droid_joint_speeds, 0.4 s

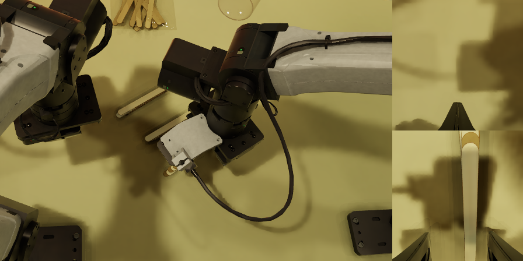R joints 64 115 79 -59 0 -56, 151 1 26, -3 -8 -100, 87 50 -7, 48. L joints -24 67 42 -63 2 -37, 157 236 73, 3 -4 -100, 23 -97 5, 0. Camera -112 201 711, 38 -22 -90, -9 -98 20

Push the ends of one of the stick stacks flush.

[-0.35, -0.13, -0.18, 0.00, -0.22, 1.29, 0.94, -1.29, 0.16, -0.18, 0.61, -0.13, -1.65, 1.00]
